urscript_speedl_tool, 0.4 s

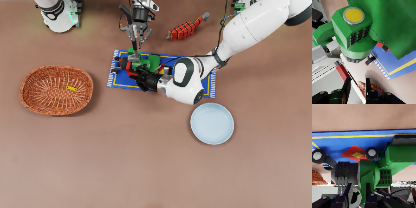R -109 940 635, -13 48 -87, 99 1 -14, 27. L -127 936 483, -78 39 48, 3 80 -60, 28. Camera 1039, -2 94 33, 100 2 0

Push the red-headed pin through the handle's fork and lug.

speedl(in_tool([-0.002, -0.001, 0.006, 0.01, 0.03, 0.00]), a=5) # right
rq_move(180) # right
speedl(in_tool([0.000, 0.001, -0.001, 0.03, 0.03, -0.54]), a=5) # left
rq_move(175) # left
